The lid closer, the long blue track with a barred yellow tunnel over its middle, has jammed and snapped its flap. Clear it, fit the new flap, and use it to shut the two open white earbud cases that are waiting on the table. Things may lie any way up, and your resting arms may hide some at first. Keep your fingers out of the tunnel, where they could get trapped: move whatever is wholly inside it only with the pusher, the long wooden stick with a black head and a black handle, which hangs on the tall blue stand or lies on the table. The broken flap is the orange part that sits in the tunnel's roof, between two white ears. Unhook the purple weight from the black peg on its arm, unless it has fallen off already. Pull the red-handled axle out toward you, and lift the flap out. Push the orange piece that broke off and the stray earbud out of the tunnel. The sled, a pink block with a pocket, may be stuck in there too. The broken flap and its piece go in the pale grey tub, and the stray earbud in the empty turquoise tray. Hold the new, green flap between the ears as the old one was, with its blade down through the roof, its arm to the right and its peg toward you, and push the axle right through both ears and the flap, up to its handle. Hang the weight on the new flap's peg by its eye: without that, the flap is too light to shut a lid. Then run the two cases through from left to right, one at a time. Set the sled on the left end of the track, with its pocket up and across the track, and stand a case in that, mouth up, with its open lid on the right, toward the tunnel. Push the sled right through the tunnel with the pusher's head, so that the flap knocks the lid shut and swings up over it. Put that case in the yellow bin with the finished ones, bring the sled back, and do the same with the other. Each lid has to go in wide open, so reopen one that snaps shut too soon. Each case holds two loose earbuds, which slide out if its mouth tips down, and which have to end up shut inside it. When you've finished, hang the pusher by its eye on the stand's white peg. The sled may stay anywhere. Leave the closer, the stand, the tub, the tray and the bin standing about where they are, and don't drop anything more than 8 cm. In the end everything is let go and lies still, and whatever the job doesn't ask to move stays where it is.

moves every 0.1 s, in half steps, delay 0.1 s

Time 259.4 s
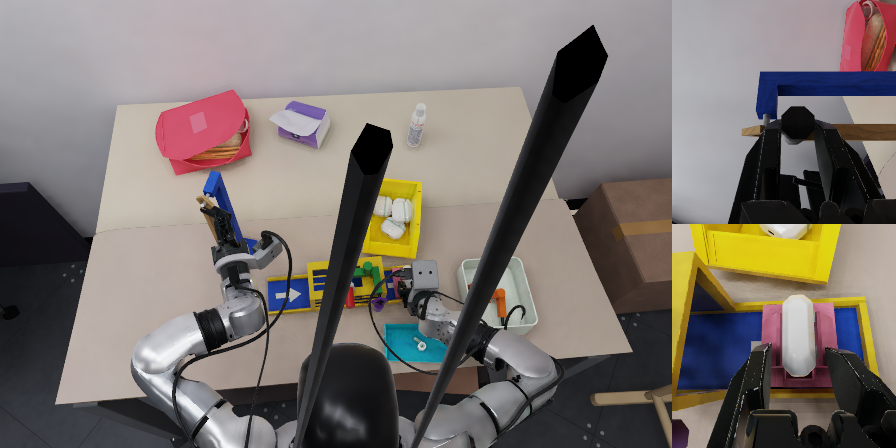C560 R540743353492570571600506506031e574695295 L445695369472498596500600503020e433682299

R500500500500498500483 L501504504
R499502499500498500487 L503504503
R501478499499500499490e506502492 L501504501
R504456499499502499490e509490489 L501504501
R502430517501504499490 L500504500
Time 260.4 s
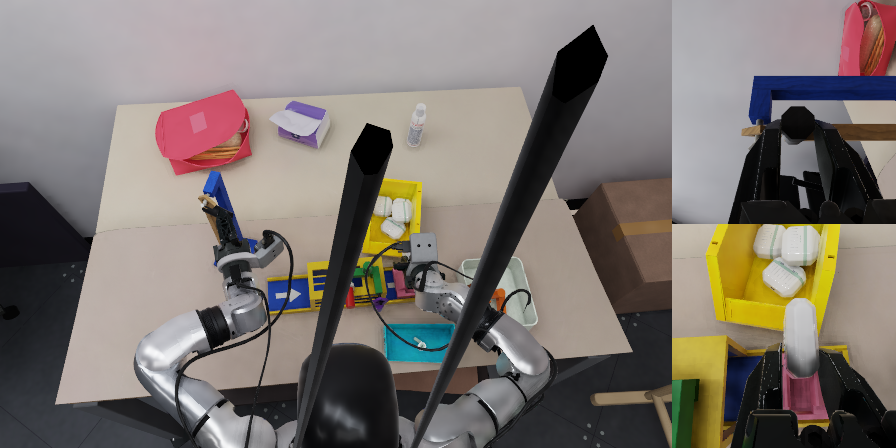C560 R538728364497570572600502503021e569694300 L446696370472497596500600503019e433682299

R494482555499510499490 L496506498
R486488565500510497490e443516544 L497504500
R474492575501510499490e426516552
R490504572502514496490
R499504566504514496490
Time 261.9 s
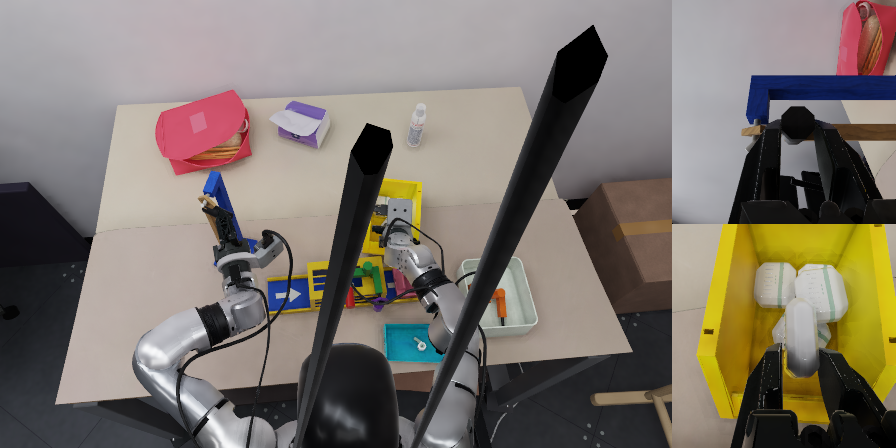C560 R532736383507572570600500490021e547699314 L445697370472498596501600503019e434680299

R494506505
R495500507
R497494506
R496492504
R494490505
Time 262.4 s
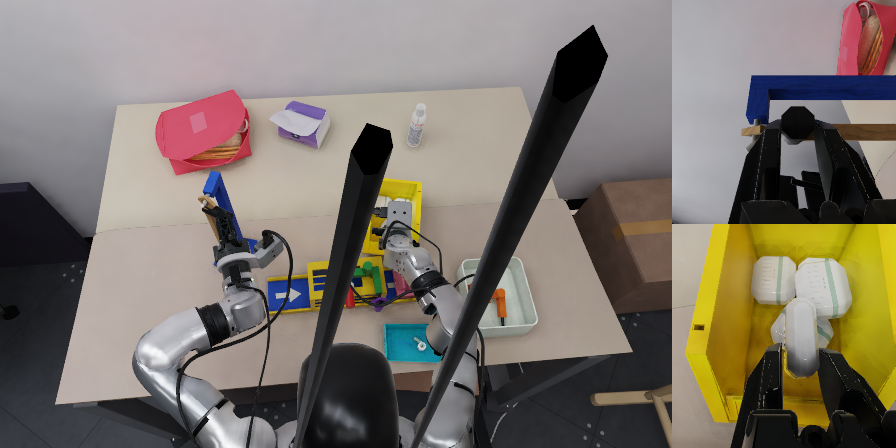C560 R532739383507572570600500490021e547700314 L445697370472498596501600503019e434680299

R494490505
R497490506
R496490504
R496492504
R497492503
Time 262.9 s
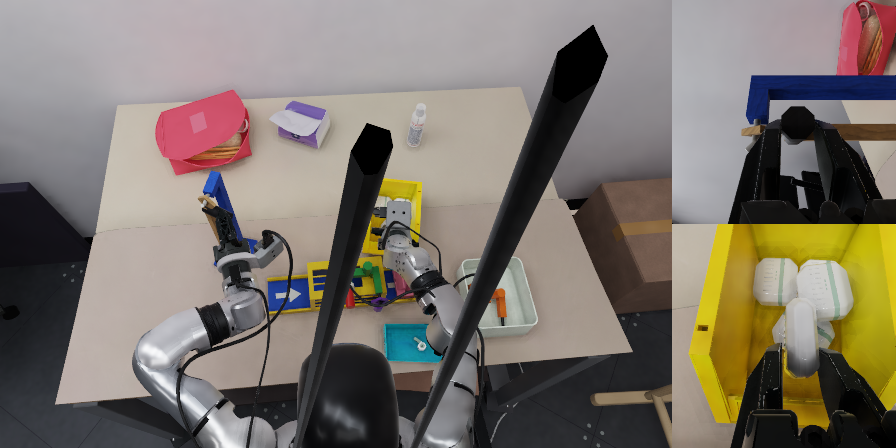C560 R531738383507571570600500491021e547700314 L445697370472498596501600503019e434680299

R501496501
hold
hold
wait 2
R500500500500500500518 L500500500500500500519
R500500500500500500518 L500500500500500500519
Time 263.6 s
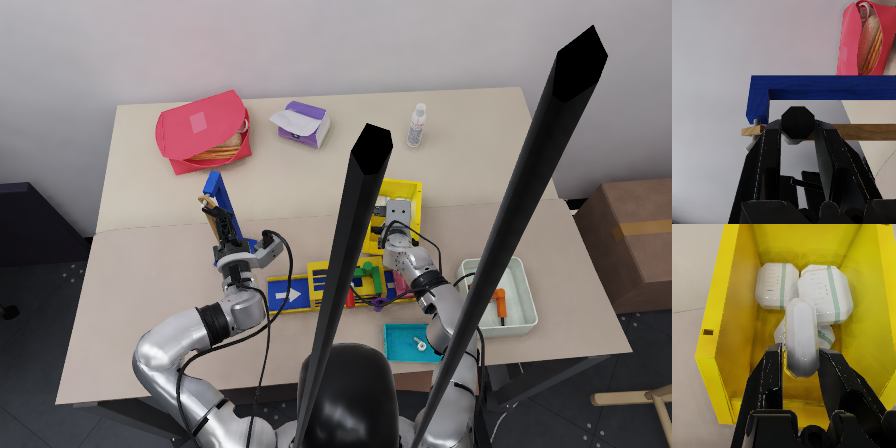C560 R531737384506570571600500491022e547699314 L445697370472498596501600502021e434680299

R500502500500500500513 L501498499501500501514
L501494499
R500478497 L506496480
R500456492 L514498462
R502440485497498503500 L516498450501506499500
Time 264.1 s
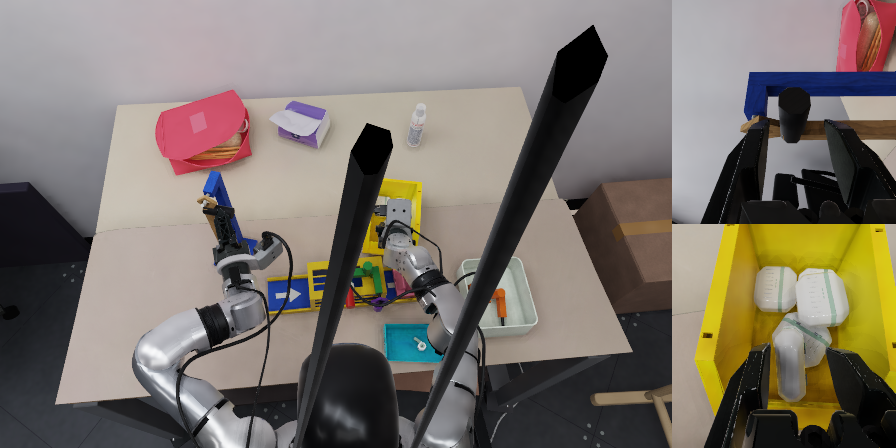C560 R533734384509569572600498491037e549698313 L445698367471498596500600502037e433680298

R499440479496494504500 L516494450501510499500
R507446469493492504500 L514494457503516500500
R508454465493490504500e533498486 L518498467503520500500
R507460466493490504500e527504486 L515500475501518501500
R504466472496492504500 L515504481500516500500e490482477
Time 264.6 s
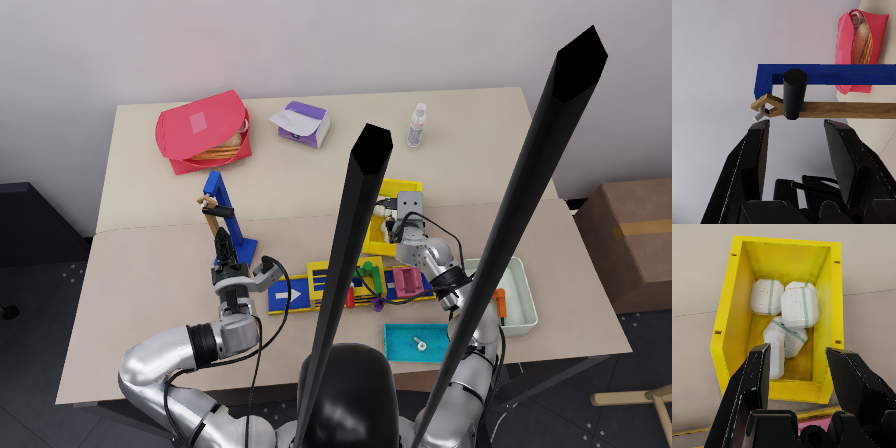C560 R535724379505572569600499494037e555694312 L447697359478497598501600503037e429680294

R509472483 L510502488500512500500e494484484
R508484482497496503500 L506506489499510501500
R504490480496496504500 L505510490496508501500
R506492480496496504500e506514495 L505504490499508501500
R501494483496496504500e502520496 L506502492500506500500
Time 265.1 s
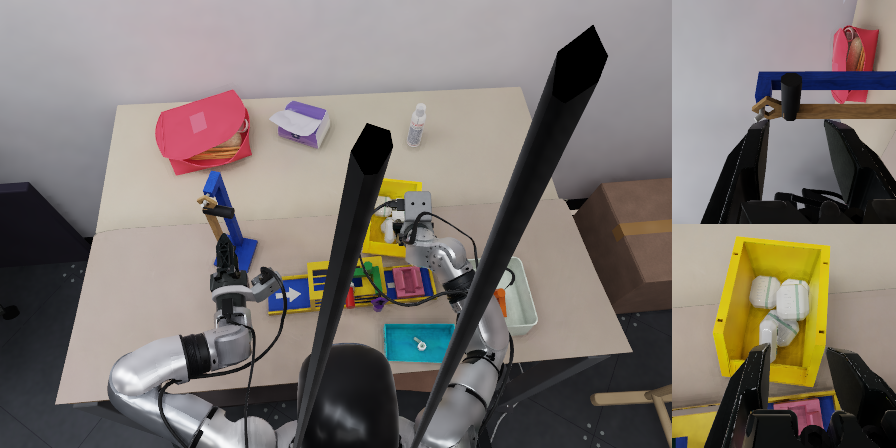C560 R538718375503573569600498497037e559694310 L449697356486498599501600502037e428678290

R503490486 L506502492501506501500
R510486488 L506502492500506500500
R506492486499496501500 L503502492500506500500
R505496490 L503504494
R497500494e497510500
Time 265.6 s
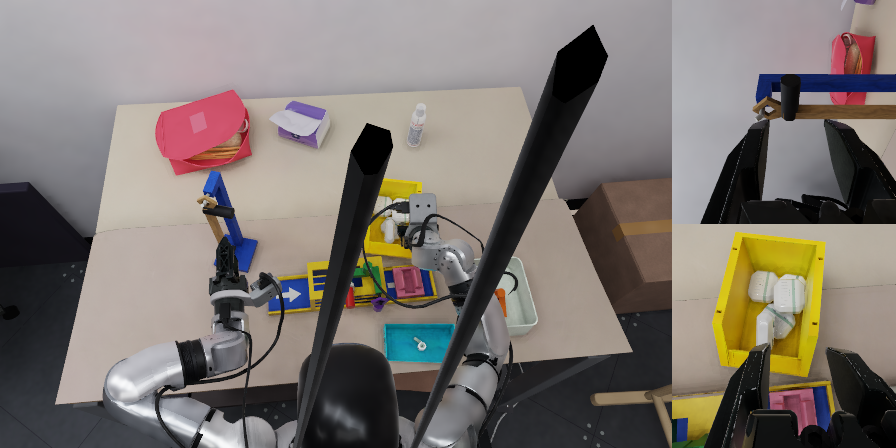C560 R539716373503573568600498499037e560696309 L449697355489498599501600502037e427677288

R496502496e494512500
hold
R504502499
R501504499
hold
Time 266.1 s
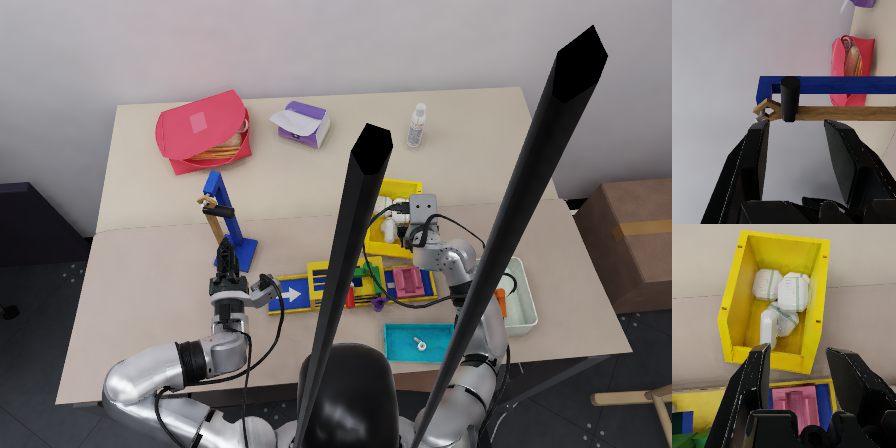C560 R539716372500574568600499500037e559697309 L450697355490498599501600503037e426677287

hold
hold
hold
hold
hold
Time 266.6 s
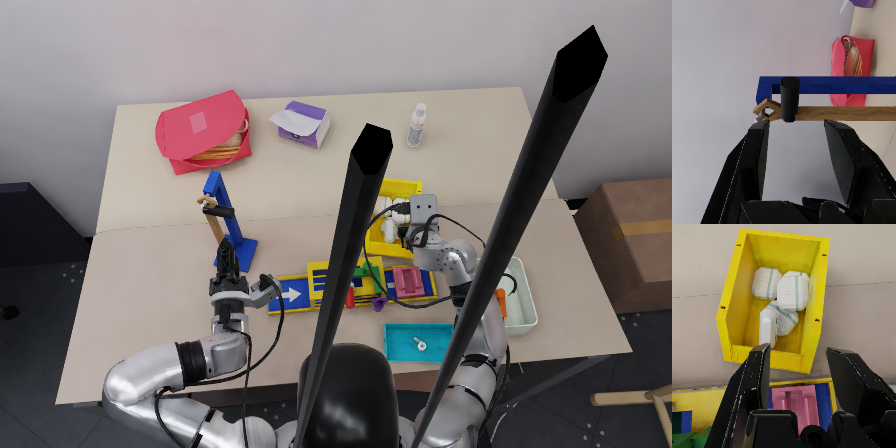C560 R539717372500574567600500500037e559697309 L450697355490498600501600503037e426677287

hold
hold
hold
hold
hold
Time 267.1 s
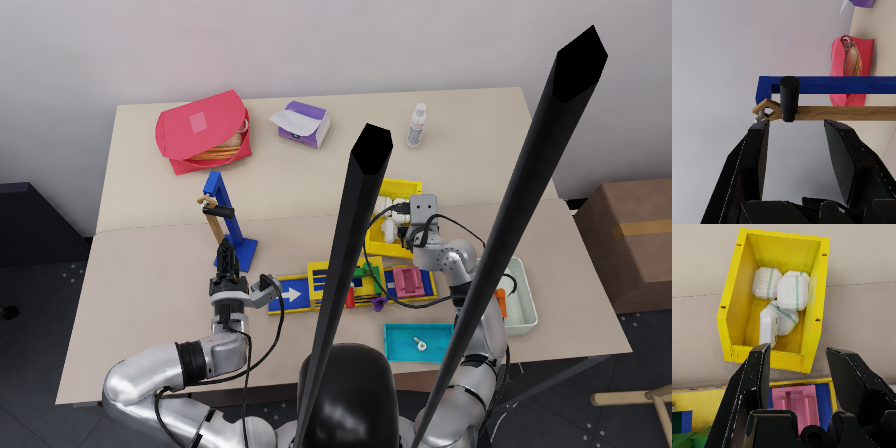C560 R539717372500574567600500500037e559697309 L450697355490498600501600502037e426677287

hold
hold
hold
hold
hold
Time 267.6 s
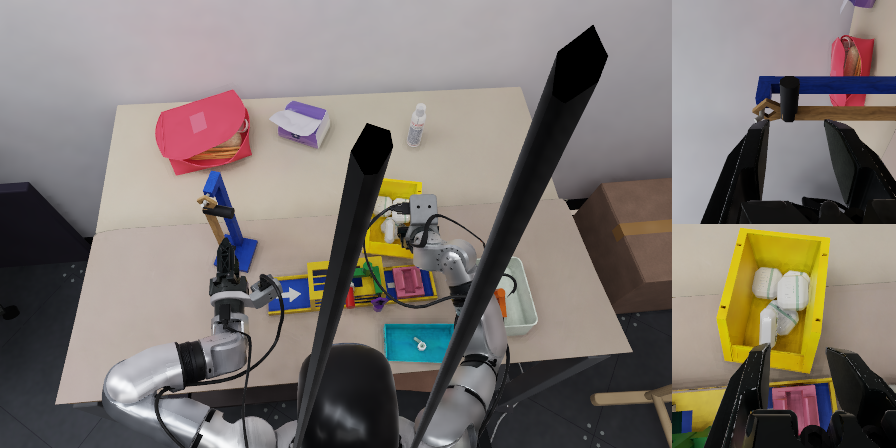C560 R539717372500574567600500500037e559697309 L450697355490498600501600502037e426677287

done
